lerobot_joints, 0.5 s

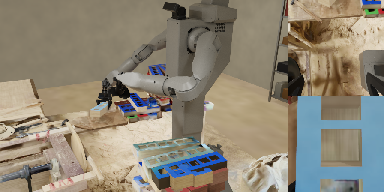R joints -22 -64 58 52 -34 16 52, 476 -579 847, 28 53 -80, 88 -48 -2, 80. L joints 59 47 -78 -108 35 38 40, 503 -5 1137, 2 -63 -78, -100 0 -2, 89. Camera 955 1766 1819, -32 -88 -34, -94 34 0
{"right_j1.pos": -21.9, "right_j2.pos": -63.7, "right_j3.pos": 57.6, "right_j4.pos": 51.7, "right_j5.pos": -33.9, "right_j6.pos": 16.4, "right_j7.pos": 52.4, "right_grip.pos": 89, "left_j1.pos": 59.4, "left_j2.pos": 47.1, "left_j3.pos": -78.5, "left_j4.pos": -108.0, "left_j5.pos": 35.4, "left_j6.pos": 38.2, "left_j7.pos": 39.6, "left_grip.pos": 99}

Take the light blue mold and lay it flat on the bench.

{"right_j1.pos": -22.6, "right_j2.pos": -60.9, "right_j3.pos": 58.0, "right_j4.pos": 46.8, "right_j5.pos": -32.8, "right_j6.pos": 18.2, "right_j7.pos": 52.8, "right_grip.pos": 70, "left_j1.pos": 61.5, "left_j2.pos": 47.3, "left_j3.pos": -80.8, "left_j4.pos": -108.0, "left_j5.pos": 37.5, "left_j6.pos": 38.2, "left_j7.pos": 38.2, "left_grip.pos": 100}
